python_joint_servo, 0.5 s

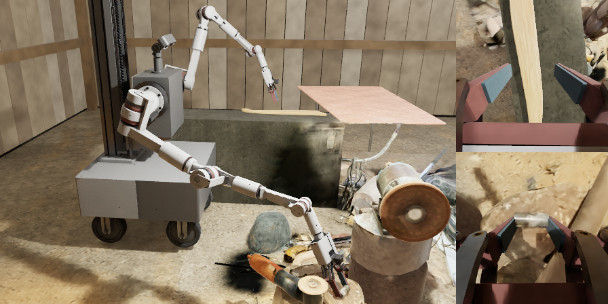R joints 159 -66 -96 -12 5 52 17, 789 -675 203, 43 -30 -85, -58 -82 0, 49. L joints -77 74 121 -109 -21 -40 -124, 557 499 588, 37 -16 -91, -13 -99 11, 68. Camera 525 -1838 1114, -10 93 -34, 99 11 0
right.servo_j([2.778, -1.158, -1.674, -0.206, 0.086, 0.902, 0.294])
right.gripper.move(0.049)
left.servo_j([-1.340, 1.288, 2.112, -1.909, -0.371, -0.691, -2.163])
left.gripper.move(0.068)

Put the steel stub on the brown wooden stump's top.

right.servo_j([2.781, -1.159, -1.675, -0.199, 0.085, 0.898, 0.293])
right.gripper.move(0.064)
left.servo_j([-1.337, 1.292, 2.111, -1.916, -0.374, -0.682, -2.166])
left.gripper.move(0.069)
